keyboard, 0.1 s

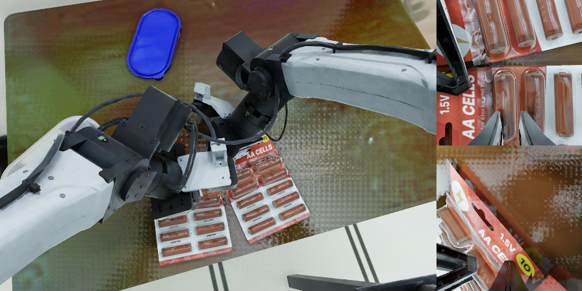R 18 531 167, -53 70 -47, 54 71 45, 0. L -9 519 118, 45 89 6, 19 -3 -98, 16. Camera 547, 6 93 36, 100 -6 0

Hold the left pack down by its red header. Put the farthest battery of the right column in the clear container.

R> d5 f8 s1 l2 L> f5 x1
